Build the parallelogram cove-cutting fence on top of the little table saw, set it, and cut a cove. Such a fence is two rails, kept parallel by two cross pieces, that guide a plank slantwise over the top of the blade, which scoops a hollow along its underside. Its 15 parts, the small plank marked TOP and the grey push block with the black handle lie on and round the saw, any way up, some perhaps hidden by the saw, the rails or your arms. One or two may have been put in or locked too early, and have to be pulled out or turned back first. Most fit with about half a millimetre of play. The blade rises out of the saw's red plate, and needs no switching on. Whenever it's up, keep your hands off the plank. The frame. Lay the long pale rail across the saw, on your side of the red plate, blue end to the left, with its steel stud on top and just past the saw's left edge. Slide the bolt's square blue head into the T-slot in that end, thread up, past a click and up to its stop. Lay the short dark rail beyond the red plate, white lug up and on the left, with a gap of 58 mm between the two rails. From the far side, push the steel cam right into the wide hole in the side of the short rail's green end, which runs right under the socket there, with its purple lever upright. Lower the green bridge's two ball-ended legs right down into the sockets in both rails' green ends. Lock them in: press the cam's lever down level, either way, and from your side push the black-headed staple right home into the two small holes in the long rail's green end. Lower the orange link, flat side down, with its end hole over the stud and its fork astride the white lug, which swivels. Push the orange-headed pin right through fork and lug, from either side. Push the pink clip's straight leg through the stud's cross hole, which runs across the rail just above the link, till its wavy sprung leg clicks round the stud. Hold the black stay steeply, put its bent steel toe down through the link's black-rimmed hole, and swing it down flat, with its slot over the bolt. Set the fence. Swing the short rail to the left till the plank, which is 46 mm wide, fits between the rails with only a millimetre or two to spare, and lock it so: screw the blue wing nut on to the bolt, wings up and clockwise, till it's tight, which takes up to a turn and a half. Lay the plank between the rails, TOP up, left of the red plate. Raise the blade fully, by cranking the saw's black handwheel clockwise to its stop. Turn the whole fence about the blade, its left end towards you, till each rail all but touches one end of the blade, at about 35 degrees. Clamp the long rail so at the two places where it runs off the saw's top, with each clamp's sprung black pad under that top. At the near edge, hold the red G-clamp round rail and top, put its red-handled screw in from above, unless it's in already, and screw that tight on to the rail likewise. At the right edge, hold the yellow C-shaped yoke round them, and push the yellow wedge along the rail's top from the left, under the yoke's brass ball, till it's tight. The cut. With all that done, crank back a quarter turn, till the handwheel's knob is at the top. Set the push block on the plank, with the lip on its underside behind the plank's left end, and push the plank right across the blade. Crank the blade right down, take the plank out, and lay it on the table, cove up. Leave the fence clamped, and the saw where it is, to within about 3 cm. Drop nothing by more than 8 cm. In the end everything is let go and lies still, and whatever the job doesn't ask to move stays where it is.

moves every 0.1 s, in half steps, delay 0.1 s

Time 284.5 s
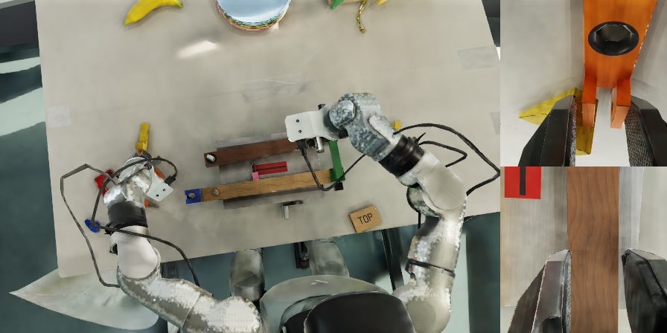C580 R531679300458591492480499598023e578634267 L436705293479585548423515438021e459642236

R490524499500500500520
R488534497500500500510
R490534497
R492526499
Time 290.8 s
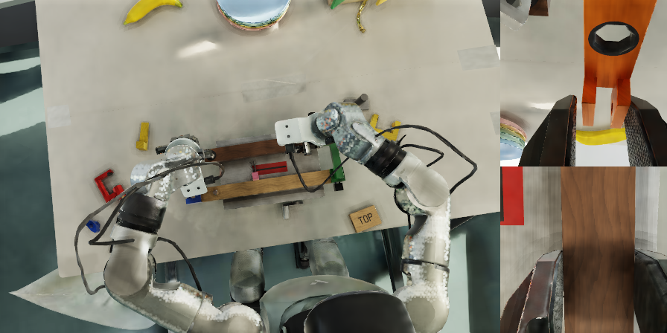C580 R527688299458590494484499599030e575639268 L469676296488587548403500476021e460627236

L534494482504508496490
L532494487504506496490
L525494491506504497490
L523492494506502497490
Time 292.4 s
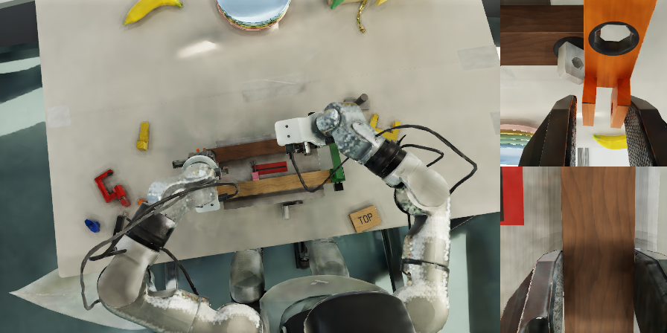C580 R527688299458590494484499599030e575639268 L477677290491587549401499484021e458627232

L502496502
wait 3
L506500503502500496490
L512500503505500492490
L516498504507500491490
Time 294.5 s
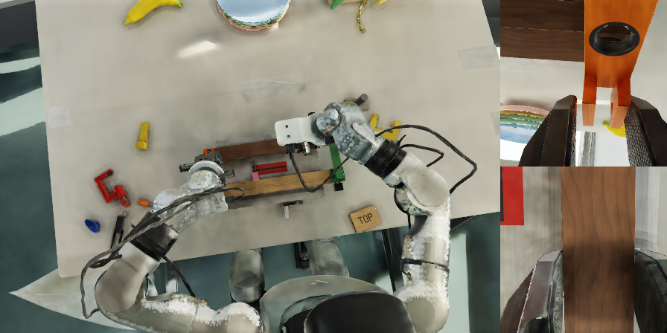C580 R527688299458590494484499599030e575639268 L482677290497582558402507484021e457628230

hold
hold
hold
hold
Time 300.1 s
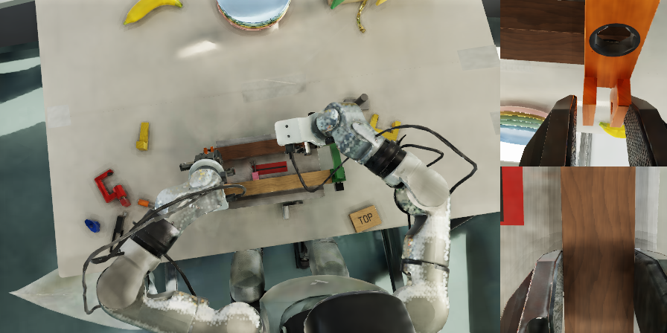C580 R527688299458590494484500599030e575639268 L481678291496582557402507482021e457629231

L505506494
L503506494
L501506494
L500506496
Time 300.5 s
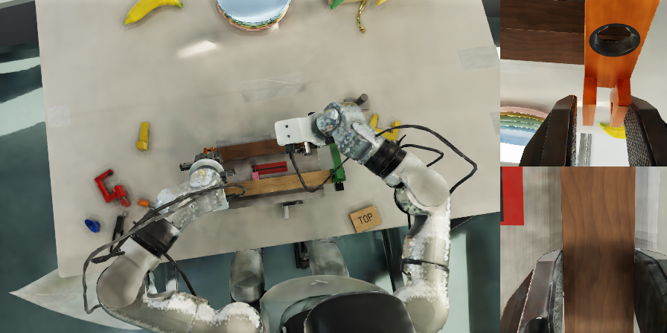C580 R527688299458590494484500599030e575639268 L481678291495582556402507482021e457629231

L500506496
L501506494
L501506494
L500506496
L500506496
L500506496
L500506496
L501498494506502503490
L501490494513502505490
L500490496513502505490
L500492502510500503490
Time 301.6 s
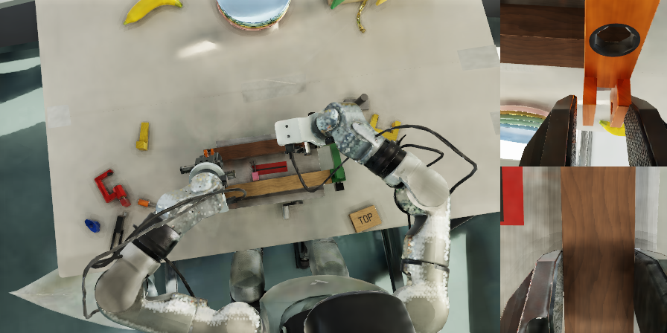C580 R527688299458590494484500599030e575639268 L482678289495581558402506483021e457628230

L499492506506498501490
L499492506
L499492506
L499492506
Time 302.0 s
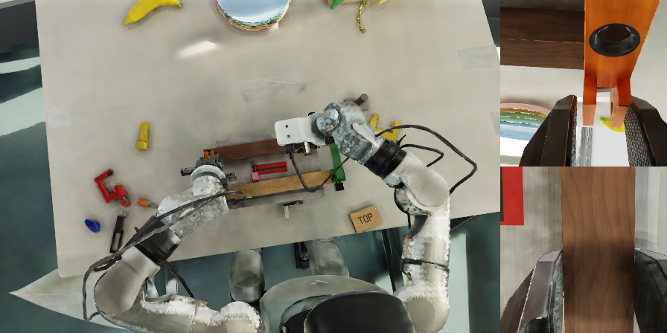C580 R527688299458590494484500599030e575639268 L482678289494580559402506483021e457628229

L499492506
L499492506
L499494506
L500494504
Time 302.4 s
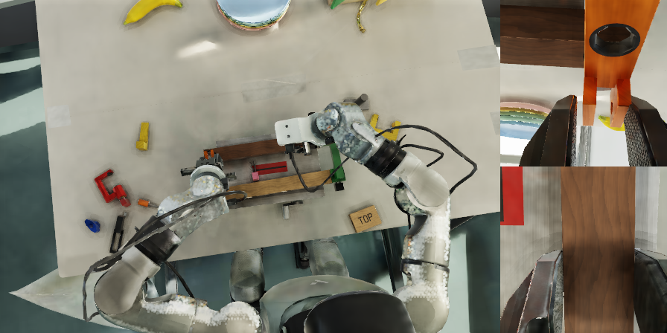C580 R527688299458590494484500599030e575639268 L481678289494580560402505482021e457628229

L500496502
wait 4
L500500502
L500504504498498500490
L500506504494498499490
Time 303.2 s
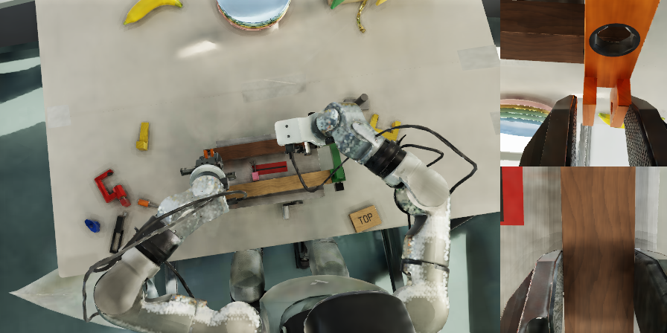C580 R527688299458590494484500599030e575639268 L481677289494579560402506482020e457628229

L500510502490498499490
L500512498488498499490
L500514496486500498490
L500512496490500499490
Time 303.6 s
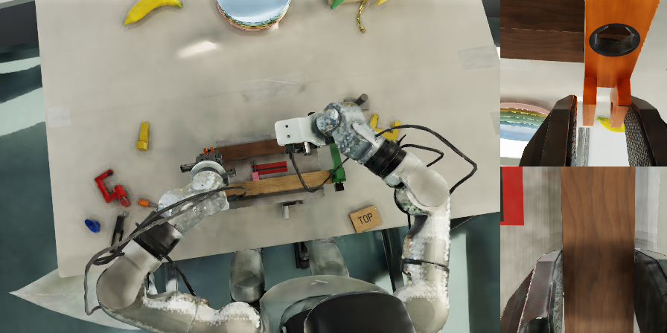C580 R527688299458590494484500599030e575639268 L481678291493581558402505481020e457629231

L501510494494500497490
L503510494
L503510494
L501510494
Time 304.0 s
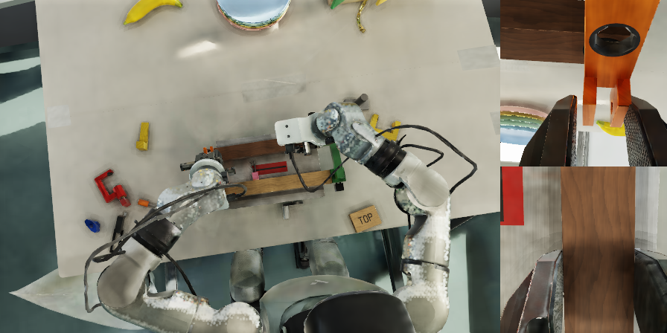C580 R527688299458590494484500599030e575639268 L481678291493582557402505481020e458629231

L503510492
L503510492
L503508494
L501508494
L501508494
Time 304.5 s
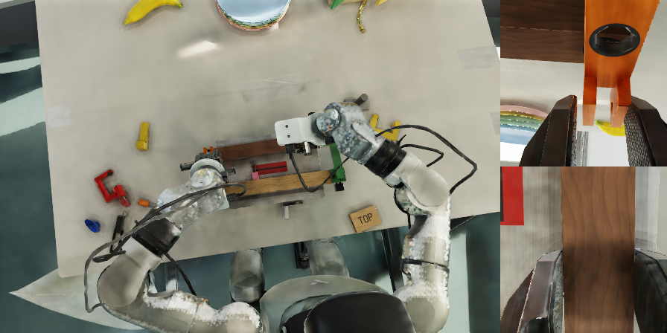C580 R527688299458590494484500599030e575639268 L481678291493582557402506480020e458629231

L500506496
L498502496
L499504494
L501506494
L503504494
L505504494
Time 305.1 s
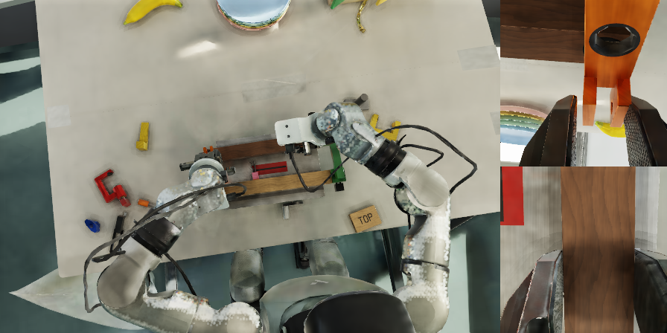C580 R527688299458590494484500599030e575639268 L481678291494582557402506480020e458629231

L503506494
L501506494
L501506494
L501504494
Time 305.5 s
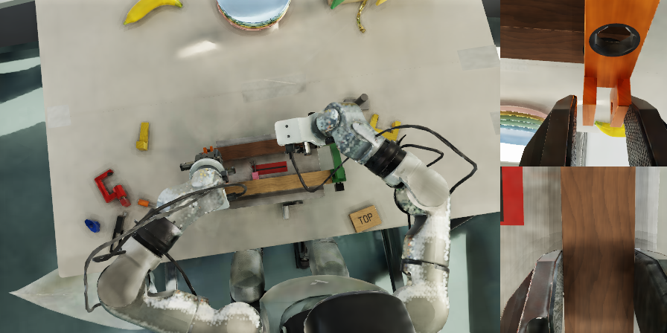C580 R527688299458590494484500599030e575639268 L481678291493582557402506480020e458629231

L501506494
L501506494
L500504496
L500504496
L500504498
L500504498
L500496496506500503490
L500488496515500506490
L500488498513500505490
L500490502510500503490
L497490506506500503490
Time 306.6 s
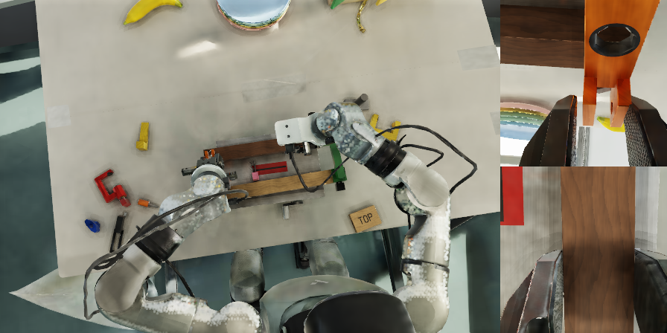C580 R527688299458590494484500599030e575639268 L482678289493580559402506481020e457629230

L495490508
L495490508
L495490508
L497490508
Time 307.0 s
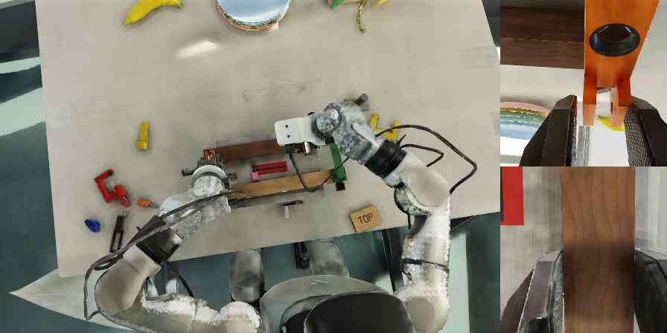C580 R527688299458590494484500599030e575639268 L482678289493580559402505481020e457629229

L497490508
L499492506
L499492506
L498494504
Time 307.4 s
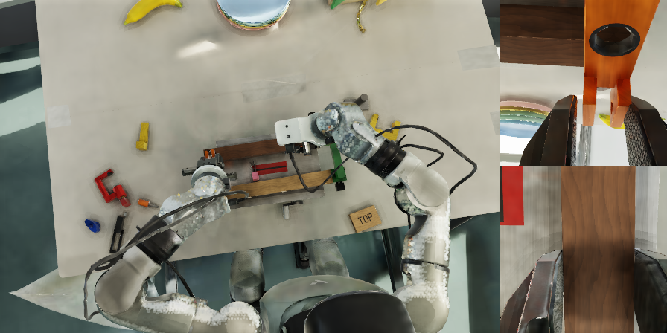C580 R527688299458590494484500599030e575639268 L482678289493580560402505482020e457629229

L500496504
hold
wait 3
L500502500498498500490
L500506502496498500490
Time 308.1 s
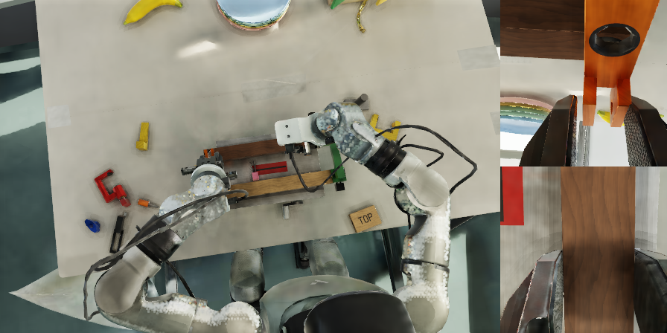C580 R527688299458590494484500599030e575639268 L482677290492579561402505482020e457629230

L500508502492498497490
L500510498490498497490
L500514496486500497490
L501516494486500497490
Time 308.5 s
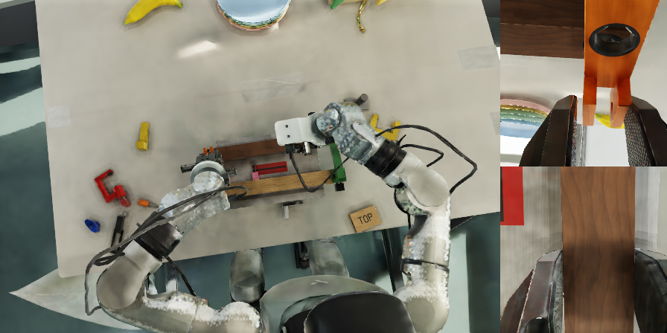C580 R527688299458590494484500599030e575639268 L481677291492580559402504480020e457629231

L501512494490500499490
L501510494494500499490
L503508492
L503508492
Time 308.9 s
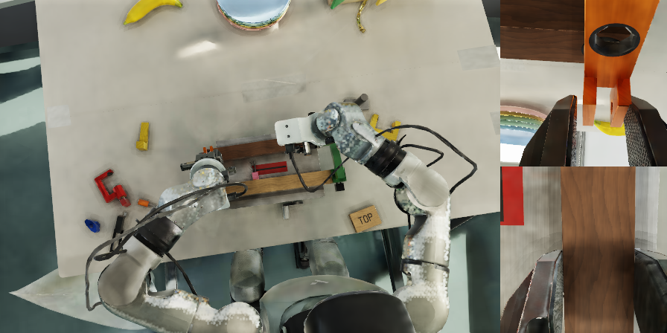C580 R527688299458590494484500599030e575639268 L481678291492582557402504479020e458629232

L503510492
L503510492
L503508494
L503508494
L501508494
L501508494
L501506494
L498504496
L498502498
L498502496
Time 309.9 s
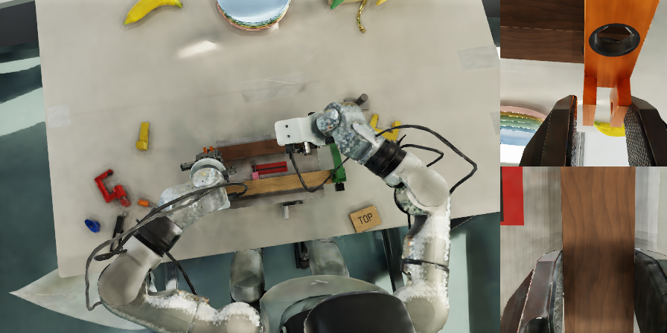C580 R527688299458590494484500599030e575639268 L481678291492582556402505479020e458629232

L498504496
L500504496
L502504496
L500504496
L498504496
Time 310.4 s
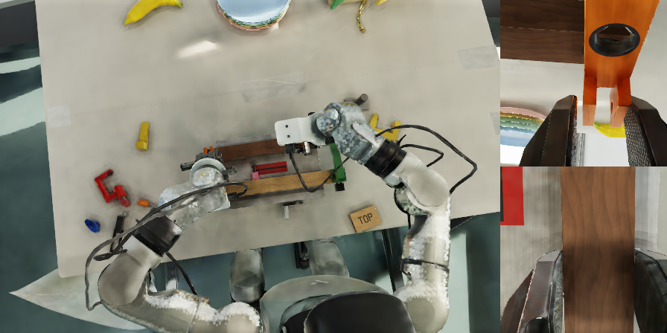C580 R527688299458590494484500599030e575639268 L481678291492582556402505479020e458629232

L498504496
L498504496
L498504498
L498504498
L498504498
L498504498
L498504498
L498504498
L498504498
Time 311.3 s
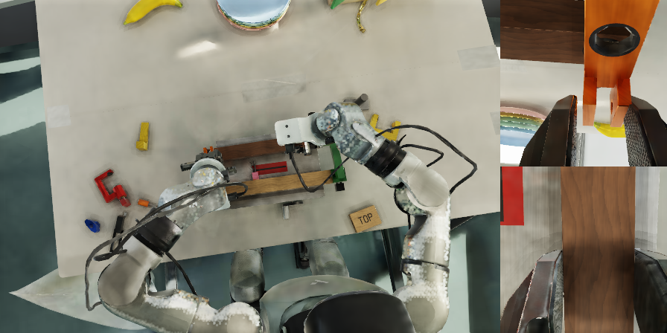C580 R527688299458590494484500599030e575639268 L481678291492582556402505479020e458629232

L498502500
L498504500
L500508498
L500506498
L500506498
L498506498
L498506500
L500506500
L500506498
L500506498
L500506498
L500500498504502502490
L500492498508500503490
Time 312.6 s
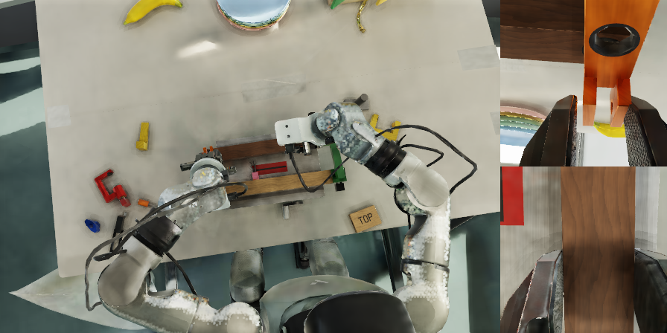C580 R527688299458590494484500599030e575639268 L481678291492582556402505479020e458629232

L500490496512500503490
L500488498512502503490
L500490502510502503490
L499490506508500503490
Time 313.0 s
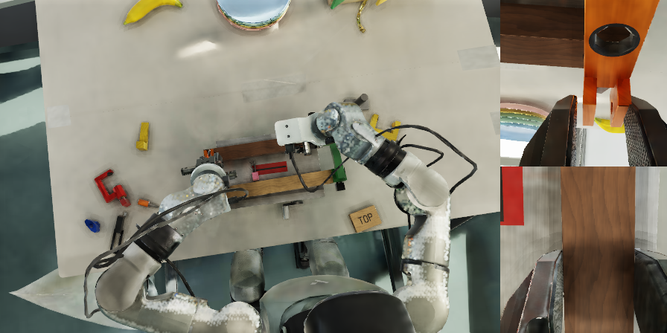C580 R527688299458590494484500599030e575639268 L481678289492581559402505480020e457629230

L497488508506500503490
L497488508506500503490
L497490508
L497490508
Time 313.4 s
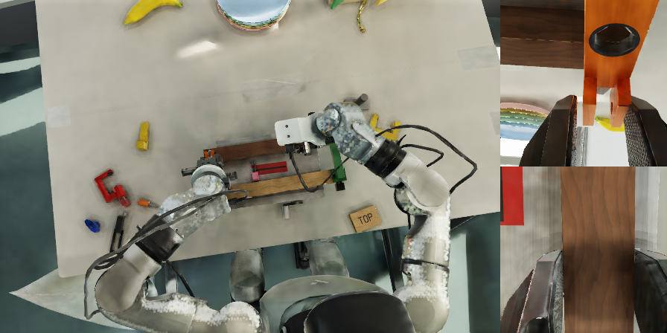C580 R527688299458590494484500599030e575639268 L482678289492580559402505481020e457629230

L497490508
L499492506
L500494504
L500496504
